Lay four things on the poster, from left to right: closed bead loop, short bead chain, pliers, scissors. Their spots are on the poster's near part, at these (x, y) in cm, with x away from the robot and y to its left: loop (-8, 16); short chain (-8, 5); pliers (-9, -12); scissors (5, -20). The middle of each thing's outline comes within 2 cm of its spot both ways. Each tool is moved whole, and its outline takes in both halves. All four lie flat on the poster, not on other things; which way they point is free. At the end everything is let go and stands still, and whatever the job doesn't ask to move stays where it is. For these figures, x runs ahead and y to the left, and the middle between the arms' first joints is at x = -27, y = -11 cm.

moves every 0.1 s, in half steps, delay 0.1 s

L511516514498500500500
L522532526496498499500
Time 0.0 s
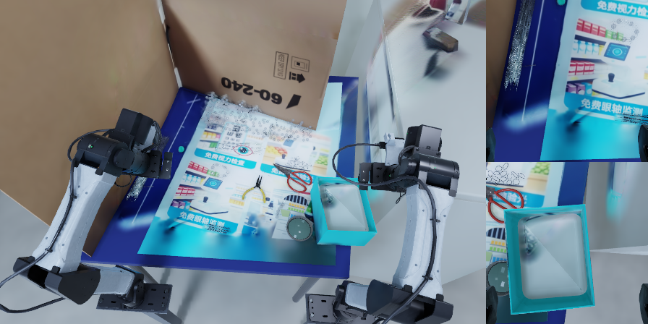C554 R592664355504588548600498494098 L438664363501588548600502494098

L542562548490496500500
L557580567487492499500
L571594582484488500500
L573598590483484498500
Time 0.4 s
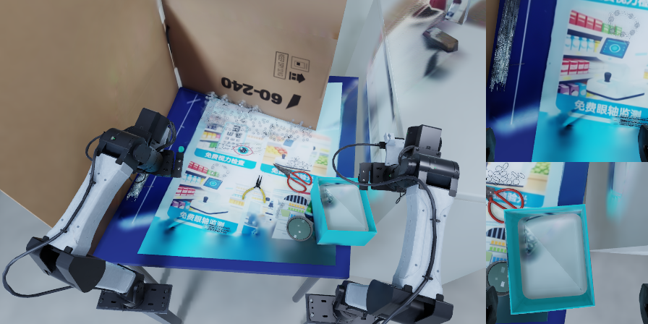C554 R592664355504588548600498494098 L445674369500592540600502494098

L575600593481482498500
L576594595483480496500
L583586598484480493500
L583586591482480492500
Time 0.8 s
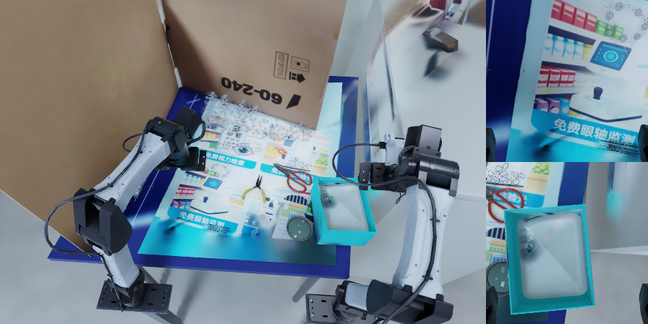C554 R592664355504588548600498494098 L456694383496597525600504500098

L582590586480482492500
L580596578478482493500
L567590558478486495500
L555584542481488496500
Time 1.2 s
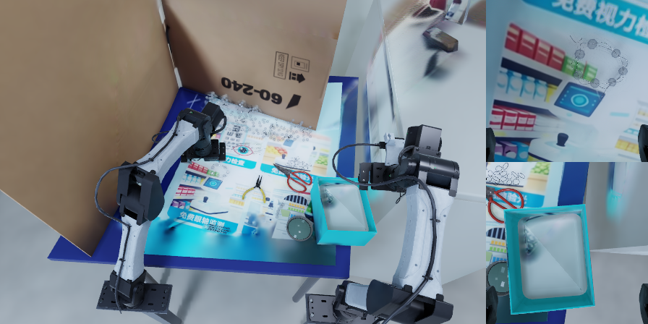C554 R592664355504588548600498494098 L468709398498598518600501507098

L535566516484492500500
L519552502488494501500
L508530490490496502500
L504512489494496501500
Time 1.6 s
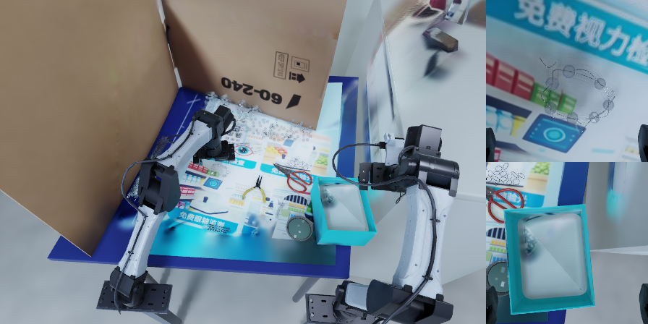C554 R592664355504588548600498494098 L475722405500599511599499511098

L502510489495496503500
L502510489495498503500
L502510489495498503500
L502510489495498503500
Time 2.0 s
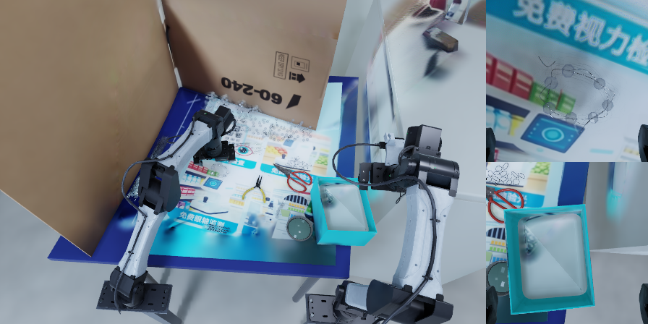C554 R592664355504588548600498494098 L476722405500599511599499512098

L500510492
L499508494
L497502497
L498494500
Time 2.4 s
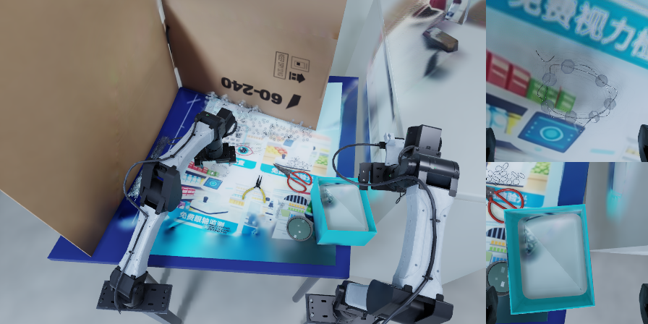C554 R592664355504588548600498494098 L476724404499600508599500513098

L499494502
L499494502
hold
hold
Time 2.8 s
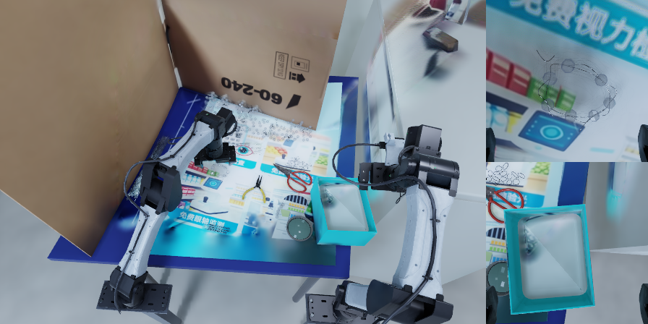C554 R592664355504588548600498494098 L476724404498600508599500513098

hold
L506520501
L514540499
L518562498500498500500
L520574497
L515562505
L510552508
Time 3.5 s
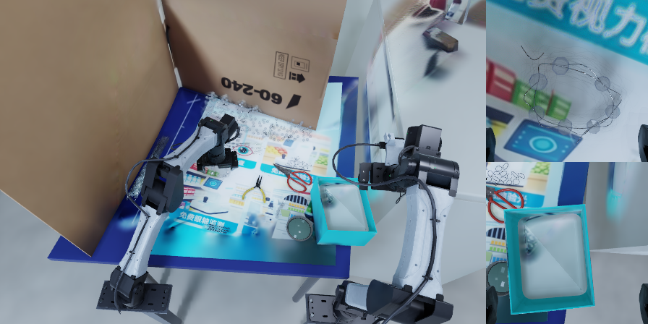C554 R592664355504588548600498494098 L478731402498600507599501513098

L507534511
L504524507
L501516504
L500516500
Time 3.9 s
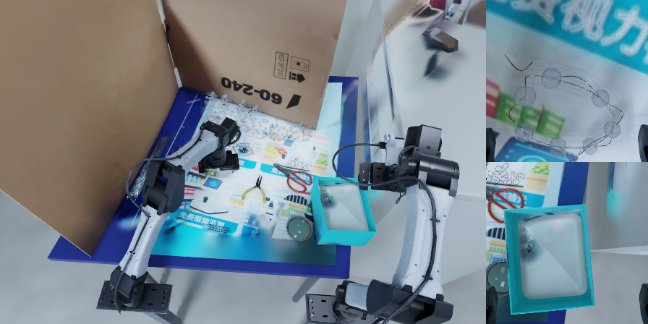C554 R592664355504588548600498494098 L479734403499600508599500514098

L498516499
L498512499
L500508500
L500506498
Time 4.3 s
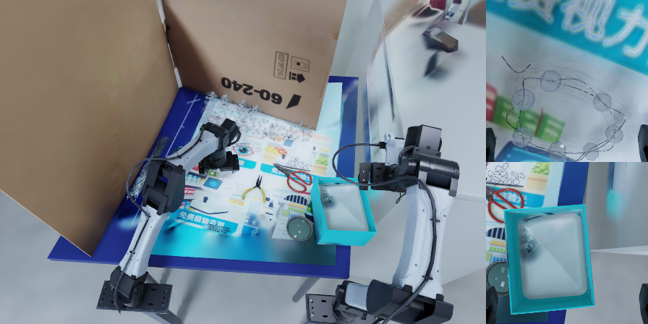C554 R592664355504588548600498494098 L479736403499600508599500514098

L498504499
hold
hold
hold
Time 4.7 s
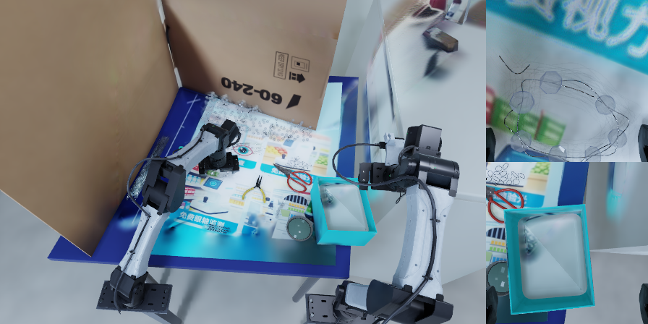C554 R592664355504588548600498494098 L478737403498600508599501514098

hold
L500498500500498500495
L500498500500498500495
L500498502500500500490
L500498502500500500490
L500498502502500500490
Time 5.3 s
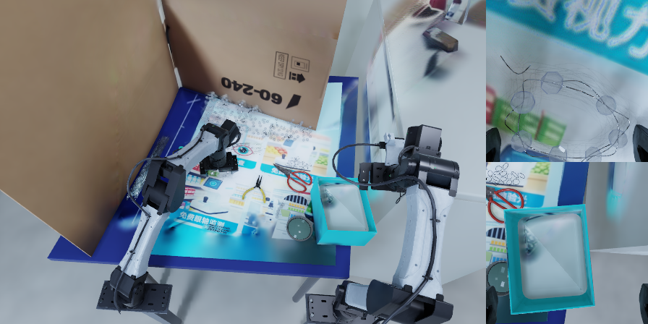C554 R592664355504588548600498494098 L478737403498600508599501515089

L503498503502500500490
L503498503502500500490
L500498502500500500490
L502498501500500500490
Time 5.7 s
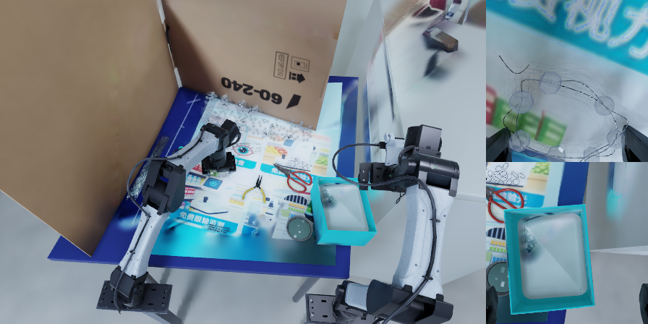C554 R592664355504588548600498494098 L478737403498600508599501515074

L502498501500500500490
L502498501502500500490
L502498501502500500495
L500498502500500500495
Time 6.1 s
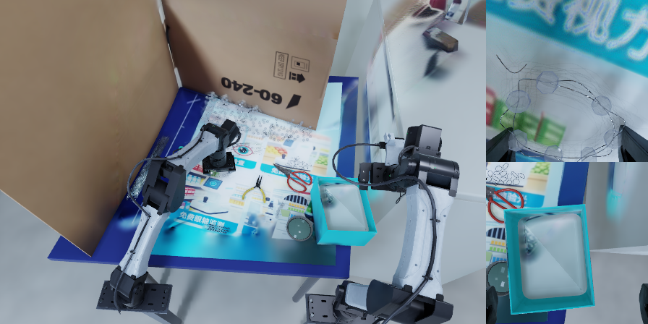C554 R592664355504588548600498494098 L478737403498600508599501515071

L500482498500500500495
L501466498500500500505
L501444494
L500428490
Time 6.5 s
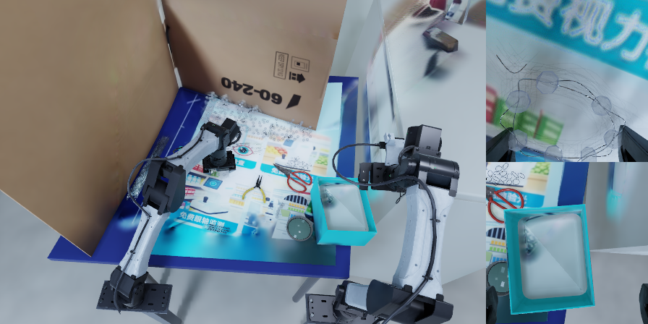C554 R592664355504588548600498494098 L479734404498600509599500515071

L497446486
L494468483
L492486483
L493488487
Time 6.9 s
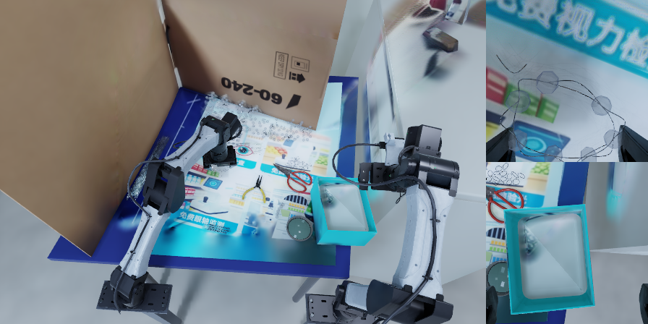C554 R592664355504588548600498494098 L480728404499600510599500514071

L494488493
L497488495
L497488497
L498488499
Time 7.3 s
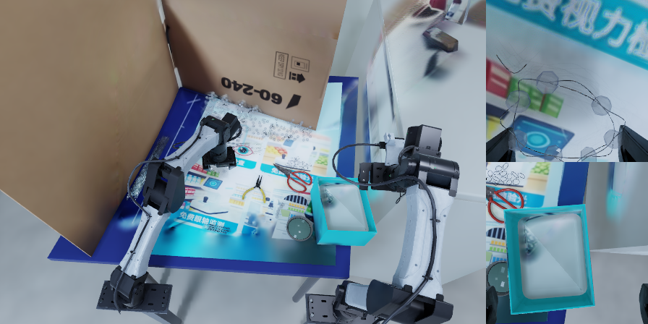C554 R592664355504588548600498494098 L479728403498600508599501514071

L500488500
L500488500
L500488502
L500488502
L500488502
L500488502
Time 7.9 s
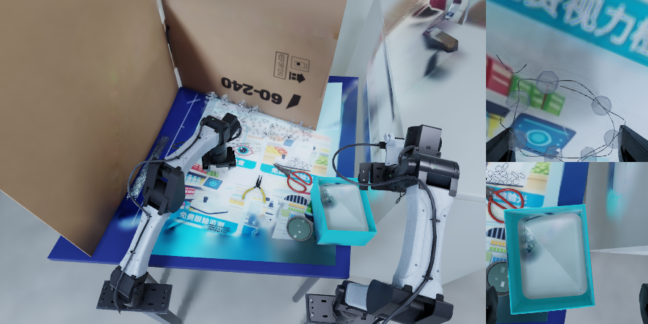C554 R592664355504588548600498494098 L479728402497600507599502514071

L500492502
L500496500
hold
hold
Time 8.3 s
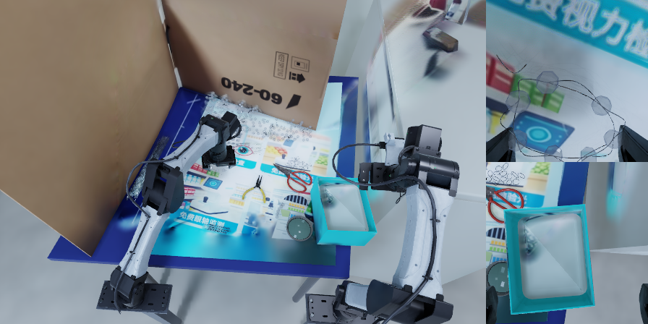C554 R592664355504588548600498494098 L479726402498600509599501514071

hold
hold
hold
hold
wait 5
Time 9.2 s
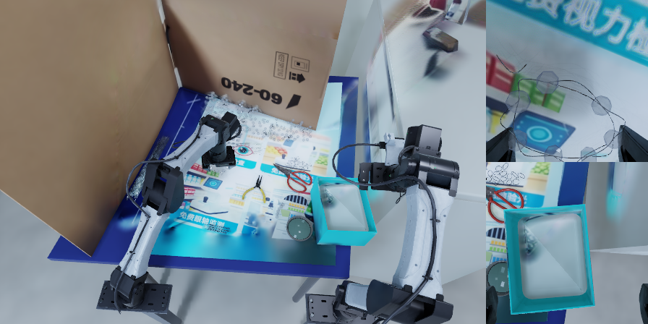C554 R592664355504588548600498494098 L479727402498600508599501514071

hold
L490492486500498500500
L479484472500496500500
L460480446500490500500
L451478433503486497500
L437486414505478497500
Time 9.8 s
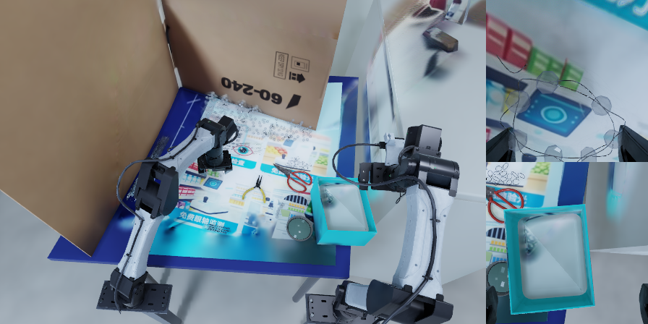C554 R592664355504588548600498494098 L474726394496600505599503516071

L431492407507472496500
L424500403509466496500
L420502406509462496500
L418506406510460498500
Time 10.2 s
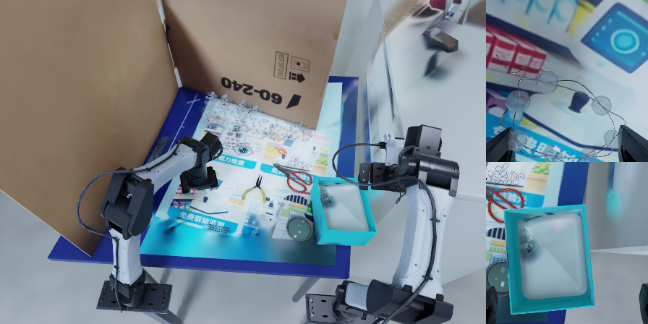C554 R592664355504588548600498494098 L462724374495600505596503528071

L418506406508460498500
L419512400506462499500
L416516396504464499500
L421524401502472500500
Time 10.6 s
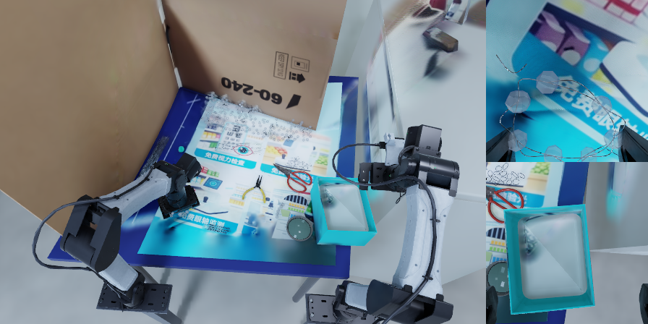C554 R592664355504588548600498494098 L450724357495600507590501543071

L427532408500480500500
L446546437498488500500
L463558457496494501500
L482554484
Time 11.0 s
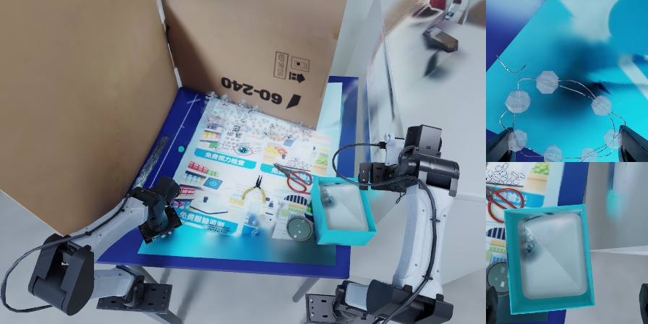C554 R592664355504588548600498494098 L437729339495600508584500554071

L494546499
L500526508
L500518508
L499512502
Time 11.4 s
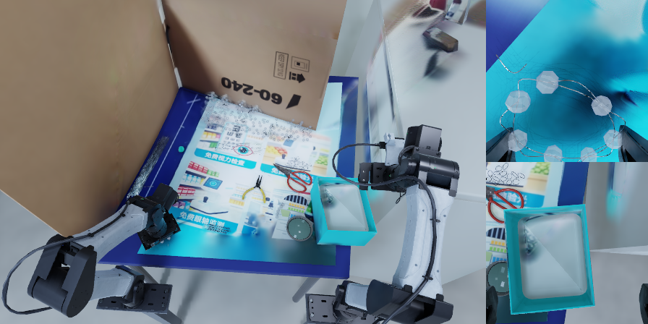C554 R592664355504588548600498494098 L436734338495599509584499555071

L498512499
L495512497495502503500
L495512495493502504500
L495510495495500503500
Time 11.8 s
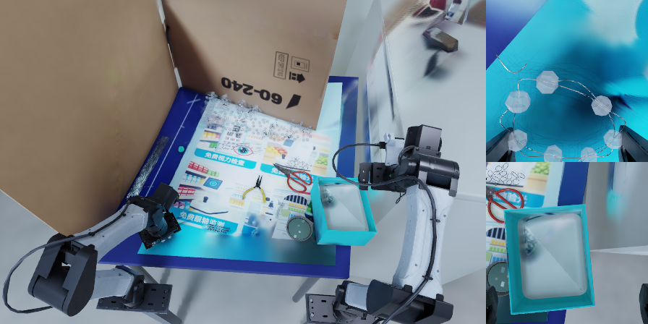C554 R592664355504588548600498494098 L436735339495599510584499555071

L497506497
hold
hold
hold
L500500500500500500514
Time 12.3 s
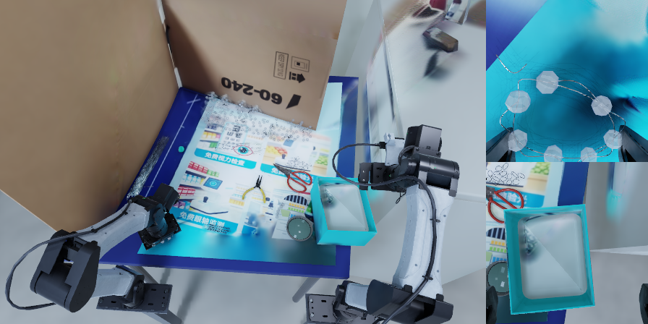C554 R592664355504588548600498494098 L436736338494600508584500555071

L500500500500500500514
L500500500500500500510
hold
hold
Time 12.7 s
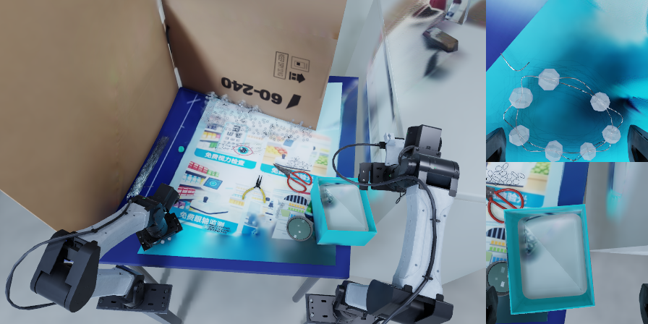C554 R592664355504588548600498494098 L436736338494600508584500555084

hold
R482516504498502500460 L500476500
R465532506496504501460 L500454500
R439560510490510502460 L491414504500502500500
R423574514488516501475 L484380512504504499500
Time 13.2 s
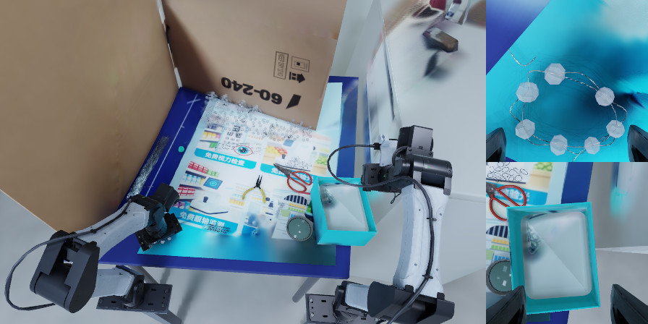C554 R588668356504589546600498495055 L435733338494600506584502555084

R412588521486526501484 L443378520504510501500
R409596525484536502500 L406394518501518504500
R406604530478544503500 L373424518497526507500
R405610533476548504500 L368440523499538506500
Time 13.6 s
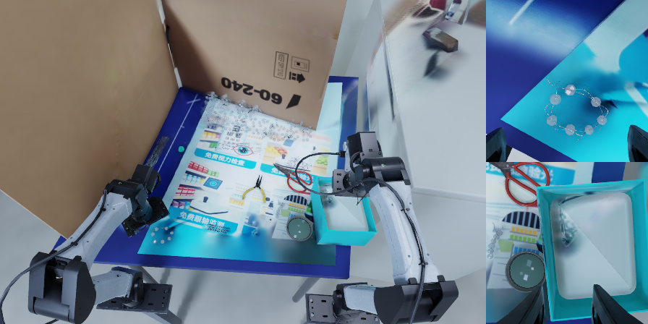C554 R572680357503593537600499494034 L428718344494599512582498557084

R404612531477548506500 L384452529503544503500
R403610525477548506500 L402458536504546499500
R403608523479544507500 L431466537504540499500
R400610521479542507500 L449470535505534497500
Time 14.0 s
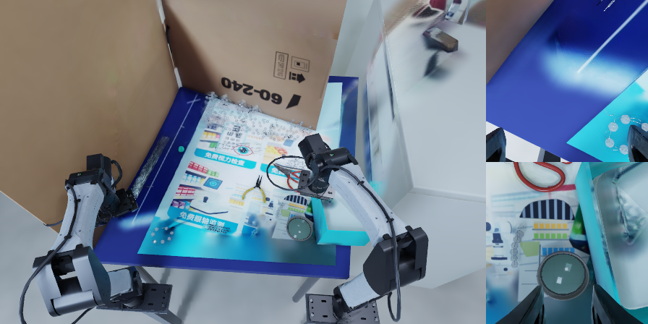C554 R553700362506598520597499476034 L403710347492599511587502548084

R410598521485536508500 L476476528508524498500
R416586520490530509500 L491480523510516498500
R442564516496522507500 L502482518510510498500
R462550513497516507500 L502482518510506498500
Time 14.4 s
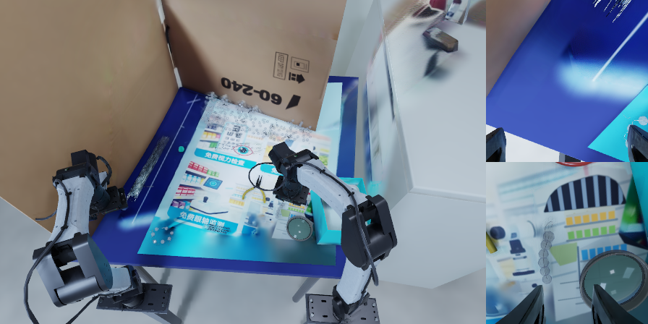C554 R539718365506599510593498463034 L398709348493599510592503539084

R483528508499510504500 L502482518510504498500
R494518501498506500500 L502482518509504496500
R501514494 L502484516509502496500
R504514489493504497500 L503488512506502499500
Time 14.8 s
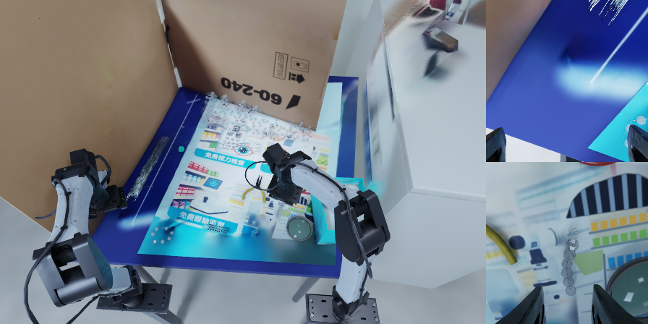C554 R535721368503599512591502459034 L398709349493599512593502538084

R505514486493502497500 L503496505
R505514485493502496500 L501498504
R505514486493502496500 L500498502
R504510489495500497500
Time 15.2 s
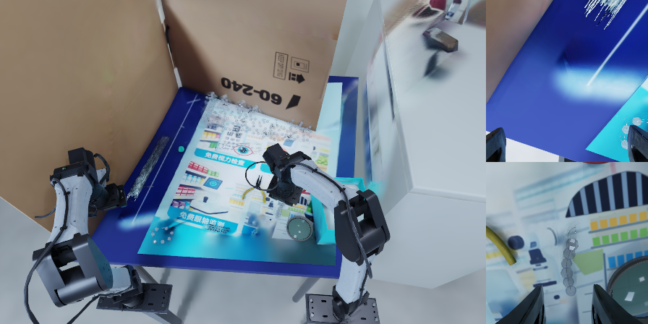C554 R535721367503599511591502458034 L398707350494599514593500537084

R504506493
R503502493
hold
hold
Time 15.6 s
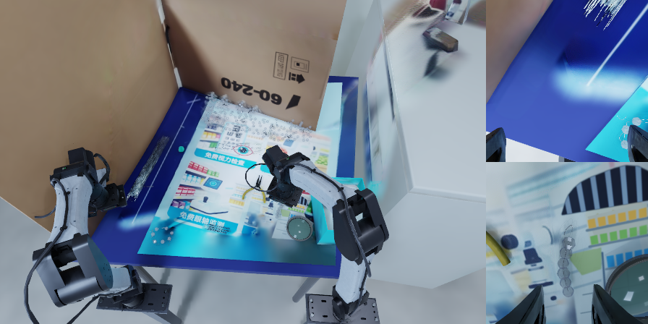C554 R535723367504599509591500458034 L398707350494599514593500537084

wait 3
R497520497500502500500
R493542496
R489562496
R483572506502504501500
R485560514505504503500
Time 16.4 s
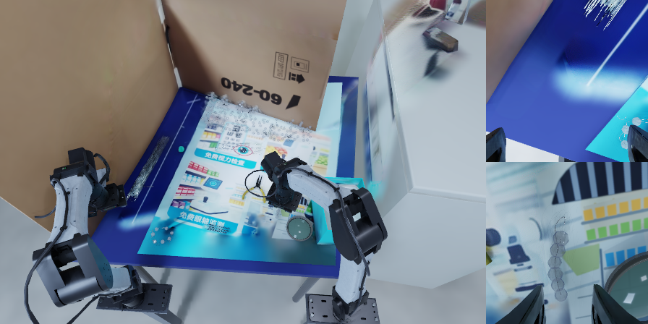C554 R535729363506600506591497458034 L398707350494599514593500537084

R486544520507504504500
R489522521509504504500
R490508519507502504500
R492506516507502503500
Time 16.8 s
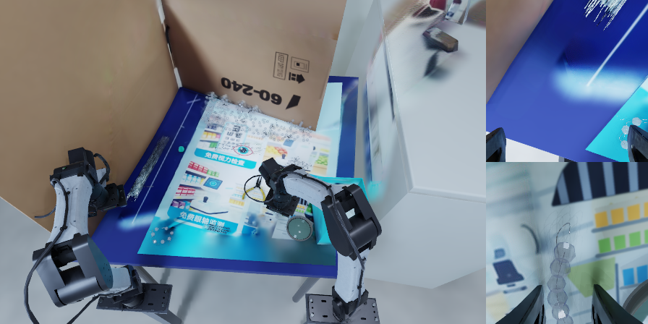C554 R534736363506600506590497457034 L398707350494599514593500537084

R495506512
R496506509
R498506509
R497504507
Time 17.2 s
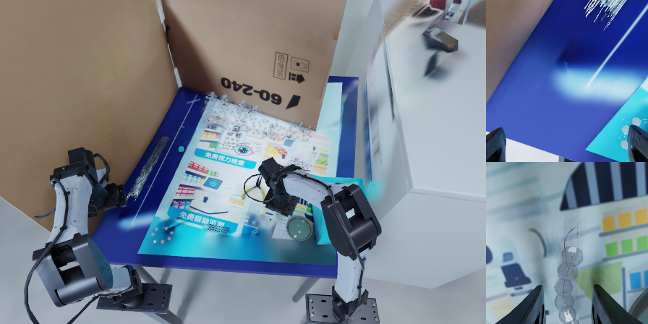C554 R534736365505600508590499457034 L398707350494599514593500537084

R499502504
hold
hold
hold
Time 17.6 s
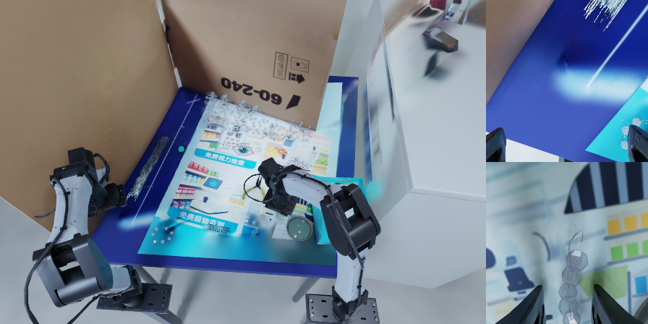C554 R533736365505599509590500456034 L398707350494599514593500537084

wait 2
R500500500500500500495
R500500500500500500495
R500500500498500500490
R500500500498500500490
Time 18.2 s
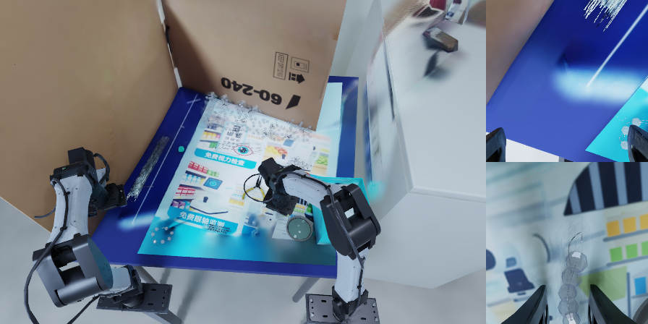C554 R533736365505599509590500456028 L398707350494599514593500537084

R500500500498500500490
R500500500500500500490
R500498500500500500491
R500500500500500500493
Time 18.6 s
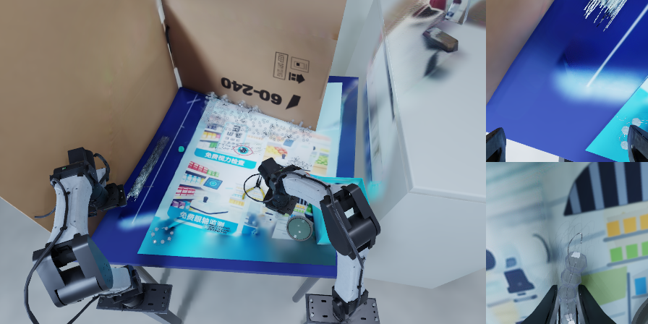C554 R533736365505599509590500456014 L398707350494599514593500537084

R500500500500500500494
R500500500500500500495
R500500500500500500495
R500484498500500500505
